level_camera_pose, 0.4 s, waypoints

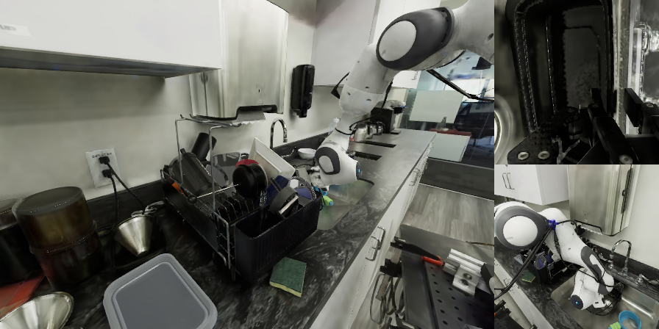R 178 404 857, -67 42 62, -26 -91 33, 29. Camera 402, 0 34 94, 100 1 0
R544601464433542562474409533029

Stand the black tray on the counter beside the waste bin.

R544601465434542562474409533013
